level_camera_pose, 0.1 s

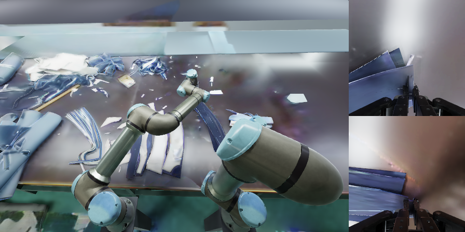R 337 877 431, -25 97 -6, 23 0 -97, 9. L 172 871 941, 20 95 23, -14 -20 97, 8. Camera 915, -1 76 65, 100 2 0
R584719358475597494523500403009 L543718485520595523486480597008

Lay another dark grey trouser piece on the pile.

R584719358475597494523500403000 L543718485519595523486480597000
